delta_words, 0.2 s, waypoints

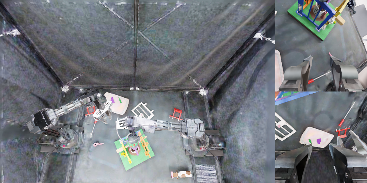R -55 968 268, -31 92 24, -94 -26 -23, 32. L -165 1033 292, 18 87 -45, -45 -34 -83, 38. Camera 1249, 3 90 44, 100 -3 0

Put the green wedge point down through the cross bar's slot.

R left 11 down 20 away 29 tipaway 1 open 1 L left 1 up 14 away 14 tipaway 7 cw 3 tipright 2 open 1
